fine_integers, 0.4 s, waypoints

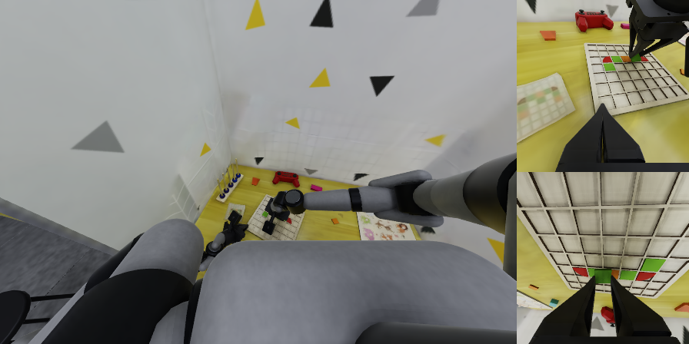R 387 -41 37, 14 -21 -97, 52 85 -12, 23. L 339 115 21, 59 -64 -49, -67 -73 14, 0. Base. Camera 63 61 664, 69 0 -72, 0 -100 0
38667,-4138,3697,7749,28370,-2565,2333,33914,11528,2079,22315,-7694,12185,0,0,0,0

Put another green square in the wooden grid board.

38594,-3533,3438,7597,28380,-2570,1774,33711,11456,1998,22352,-7750,12017,0,-1,0,-3
